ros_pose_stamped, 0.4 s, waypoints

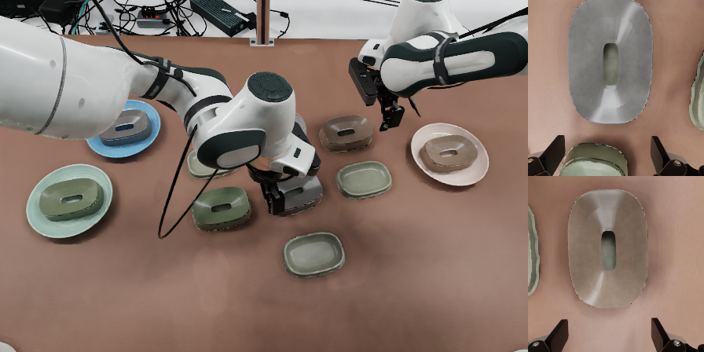R 631 -302 55, -1 0 -100, 97 26 -1, 88. L 390 -5 54, 0 0 -100, -92 -39 0, 88. Camera 0 0 802, 51 0 -86, 1 -100 1
right_pose: {position: {x: 0.6309, y: -0.3019, z: 0.0550}, orientation: {x: -0.610, y: -0.792, z: 0.002, w: 0.002}}
right_gripper: {position: 0.0878}
left_pose: {position: {x: 0.3901, y: -0.0055, z: 0.0542}, orientation: {x: 0.834, y: -0.552, z: -0.002, w: 0.001}}
left_gripper: {position: 0.0884}

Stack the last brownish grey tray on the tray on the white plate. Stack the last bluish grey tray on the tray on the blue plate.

right_pose: {position: {x: 0.6342, y: -0.2976, z: 0.0261}, orientation: {x: -0.608, y: -0.794, z: 0.001, w: 0.000}}
right_gripper: {position: 0.0884}
left_pose: {position: {x: 0.3918, y: -0.0088, z: 0.0253}, orientation: {x: 0.833, y: -0.553, z: -0.002, w: 0.002}}
